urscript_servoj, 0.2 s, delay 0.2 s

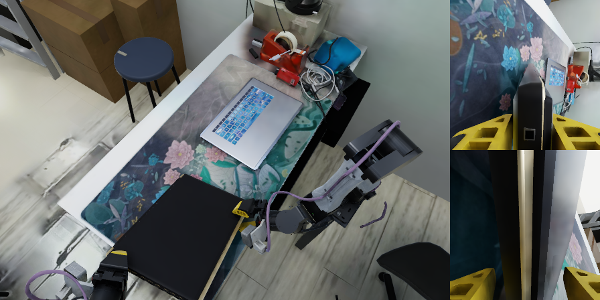R joints 70 101 25 47 37 -41, 218 6 58, 80 46 -38, 54 -29 79, 51. L joints 21 83 59 -38 56 -23, 339 293 189, 54 -68 -49, 17 -48 86, 25. Camera 82 221 899, 33 -38 -87, -75 -66 0
servoj([1.2253, 1.7556, 0.4436, 0.8180, 0.6386, -0.7125]) # right
rq_move(117) # right
servoj([0.3672, 1.4400, 1.0212, -0.6647, 0.9838, -0.4049]) # left
rq_move(187) # left

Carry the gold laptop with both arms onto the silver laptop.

servoj([1.2275, 1.7653, 0.4430, 0.8252, 0.6412, -0.7084]) # right
rq_move(255) # right
servoj([0.3673, 1.4400, 1.0219, -0.6659, 0.9878, -0.4025]) # left
rq_move(255) # left
